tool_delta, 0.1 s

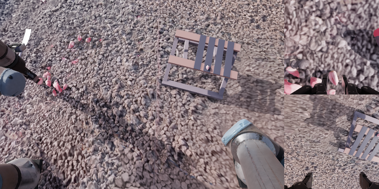R 523 346 332, -4 88 47, -100 -1 -5, 88. L -494 708 336, 0 100 0, -87 0 49, 30. Camera 764, 1 94 34, 100 -1 0

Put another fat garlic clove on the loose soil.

R500500500500500500501 L500500518500501496500
